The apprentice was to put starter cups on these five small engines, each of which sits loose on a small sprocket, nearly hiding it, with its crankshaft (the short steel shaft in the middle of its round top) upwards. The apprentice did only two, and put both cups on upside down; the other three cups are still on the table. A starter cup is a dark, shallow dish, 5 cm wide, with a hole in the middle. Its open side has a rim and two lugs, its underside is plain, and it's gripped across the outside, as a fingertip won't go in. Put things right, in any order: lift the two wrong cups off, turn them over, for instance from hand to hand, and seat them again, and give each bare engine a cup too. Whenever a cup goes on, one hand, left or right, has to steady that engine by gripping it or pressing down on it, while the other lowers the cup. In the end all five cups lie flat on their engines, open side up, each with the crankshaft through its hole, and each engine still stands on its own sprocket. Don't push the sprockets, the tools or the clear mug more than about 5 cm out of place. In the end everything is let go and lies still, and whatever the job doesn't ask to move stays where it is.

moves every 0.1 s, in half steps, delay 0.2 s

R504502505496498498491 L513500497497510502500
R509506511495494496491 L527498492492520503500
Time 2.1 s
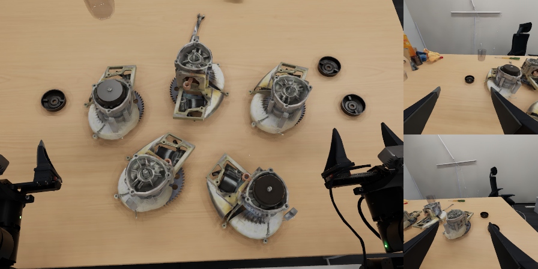C565 R565630315484499599598511516087 L415638311488510599599501512088

R516502521492488493494 L550494489486536505500
R509492515498490494500 L538494491491528505500
R499484506504492495500 L522498496495516504500
R496484501506496498500 L506500498
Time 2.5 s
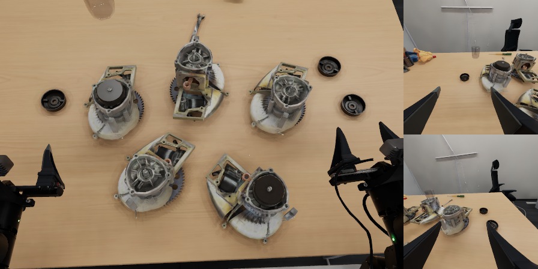C565 R567634318481508598598510518079 L420638310502516599600503497088

R497488500 L503494500
R500490500 L502494499
R500492500 L502492499
R500492500 L502492499
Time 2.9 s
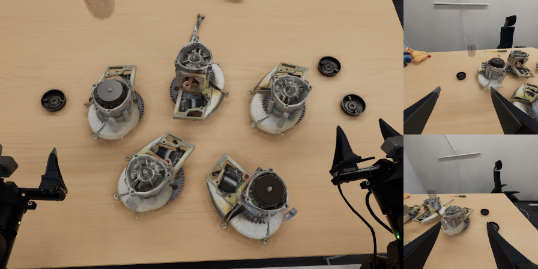C565 R567633318479507598597509520079 L421639310503517598600504496088

R501492502 L503494500
R501492502 L503494500
R500492500 L503494500
R500492500 L500494500
